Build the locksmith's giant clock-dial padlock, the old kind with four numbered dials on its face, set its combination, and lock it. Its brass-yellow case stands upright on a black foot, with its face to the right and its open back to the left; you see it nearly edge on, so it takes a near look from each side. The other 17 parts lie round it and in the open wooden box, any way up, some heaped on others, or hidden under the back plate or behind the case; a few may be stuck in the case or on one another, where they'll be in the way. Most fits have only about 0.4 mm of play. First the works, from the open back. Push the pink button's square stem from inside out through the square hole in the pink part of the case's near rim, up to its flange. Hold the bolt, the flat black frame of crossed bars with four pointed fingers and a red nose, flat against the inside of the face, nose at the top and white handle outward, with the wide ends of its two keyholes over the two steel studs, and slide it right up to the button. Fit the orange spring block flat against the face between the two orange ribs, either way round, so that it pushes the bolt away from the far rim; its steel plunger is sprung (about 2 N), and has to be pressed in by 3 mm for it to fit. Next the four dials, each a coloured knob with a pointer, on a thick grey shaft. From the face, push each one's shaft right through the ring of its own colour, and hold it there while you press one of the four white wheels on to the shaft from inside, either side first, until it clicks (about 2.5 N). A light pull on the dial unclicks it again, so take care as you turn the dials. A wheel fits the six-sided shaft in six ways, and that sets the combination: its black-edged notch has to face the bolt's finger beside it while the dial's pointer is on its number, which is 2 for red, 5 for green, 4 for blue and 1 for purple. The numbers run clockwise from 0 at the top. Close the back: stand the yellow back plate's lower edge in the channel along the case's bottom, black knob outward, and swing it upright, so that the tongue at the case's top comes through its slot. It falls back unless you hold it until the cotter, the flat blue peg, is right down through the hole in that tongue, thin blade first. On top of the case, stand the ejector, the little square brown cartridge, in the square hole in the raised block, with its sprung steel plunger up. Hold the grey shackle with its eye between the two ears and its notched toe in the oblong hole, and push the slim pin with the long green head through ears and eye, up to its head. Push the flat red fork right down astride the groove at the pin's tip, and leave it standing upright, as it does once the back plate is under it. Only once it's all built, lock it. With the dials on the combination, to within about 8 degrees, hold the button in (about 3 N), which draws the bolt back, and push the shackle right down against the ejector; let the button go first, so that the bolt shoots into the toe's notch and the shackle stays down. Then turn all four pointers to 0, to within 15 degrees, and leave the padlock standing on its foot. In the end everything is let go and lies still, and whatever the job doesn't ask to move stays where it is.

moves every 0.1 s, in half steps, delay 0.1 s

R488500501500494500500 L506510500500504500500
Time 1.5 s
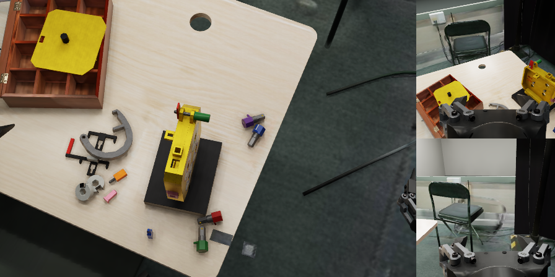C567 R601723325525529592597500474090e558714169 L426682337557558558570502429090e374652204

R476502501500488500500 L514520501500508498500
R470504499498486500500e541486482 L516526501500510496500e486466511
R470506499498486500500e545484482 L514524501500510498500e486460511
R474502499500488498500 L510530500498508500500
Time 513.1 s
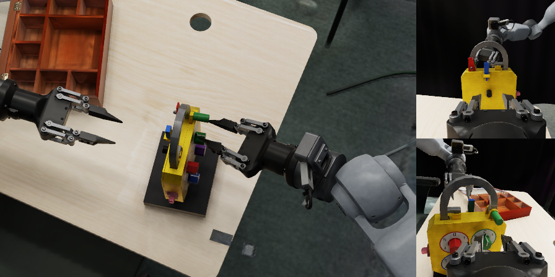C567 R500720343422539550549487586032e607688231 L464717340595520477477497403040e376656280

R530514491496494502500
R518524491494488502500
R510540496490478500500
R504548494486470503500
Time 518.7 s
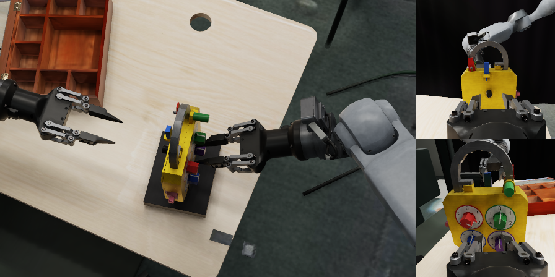C567 R496734337408540503507508599032e597676257 L464717340595520477477497403040e376656280

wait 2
R504498502
R506498504
R508496504
R510496502
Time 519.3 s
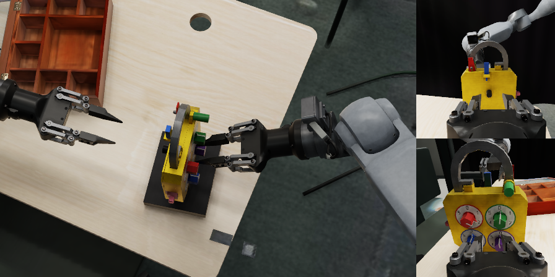C567 R497734337408540503506508599032e597675257 L464717340595520477477497403040e376656280

R522496497
R534498494
R530494489500498500500
R519490483500496500500
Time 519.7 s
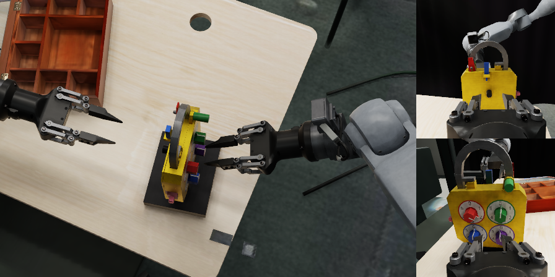C567 R502734336409541502506508599032e599674256 L464717340595520477477497403040e376656280

R505484470498490502500
R498482464496488502500
R497486468496492500500e512482501
R497488474496494500500e512482501
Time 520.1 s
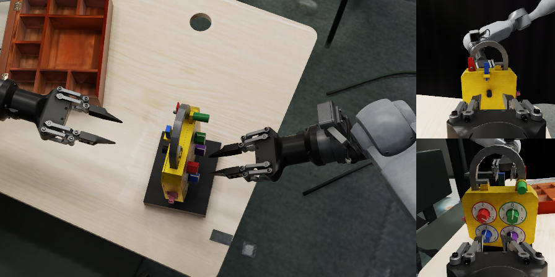C567 R502731330408539496500510600032e601673255 L464717340595520477477497403040e376656280

R497492476498492500500
R495492480498494500500
R495492486498496500500
R497492486498496500500
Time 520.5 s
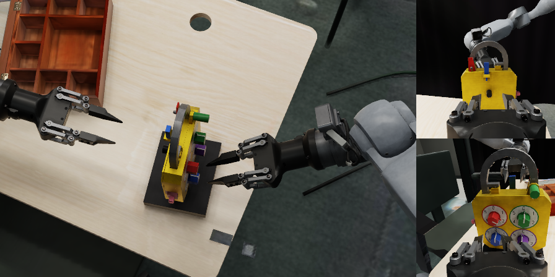C567 R501729326409539491495512599032e603671255 L464717340595520477477497403040e376656280

R500494490
R494496492
R490496494498498500500e500486510
R492498496e499484512
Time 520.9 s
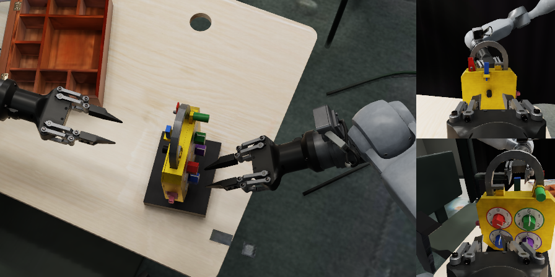C567 R500729324409539490494513599032e603670255 L464717340595520477477497403040e376656280

hold
hold
hold
hold
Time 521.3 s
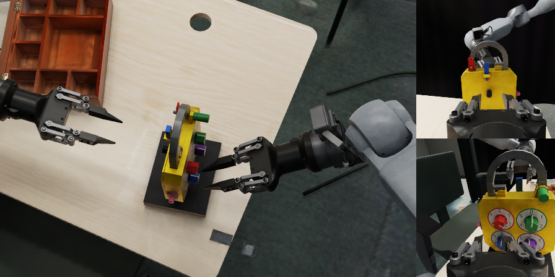C567 R500729324409539489493513599032e603669256 L464717340595520477477497403040e376656280

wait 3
R498498502
R498500504502500502500
R492500504
R488502503
R486500501
R488500501
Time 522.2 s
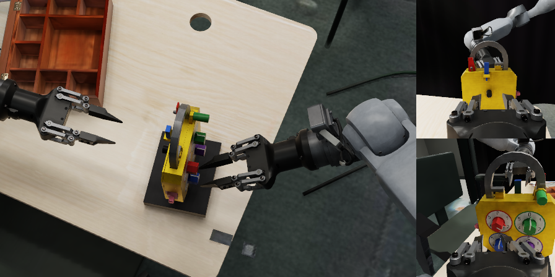C567 R498728324408539489493512599032e602669257 L464717340595520477477497403040e376656280

R486500503
R488500501e496490510
R490502500e496488510
R494504500
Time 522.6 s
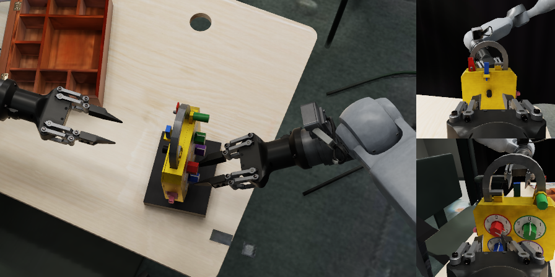C567 R495728325408538489493512599032e601668258 L464717340595520477477497403040e376656280

R492502500
R496502500
R498498502
R500494504
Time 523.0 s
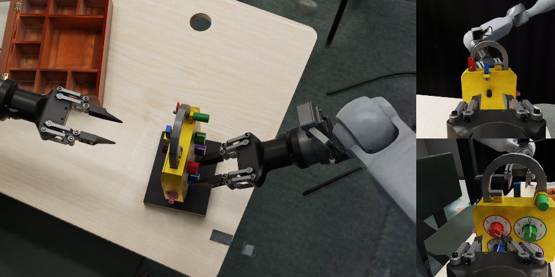C567 R494728325408538489493512599032e600667259 L464717340595520477477497403040e376656280

R502492504
R502492504
R502492504
R502492504
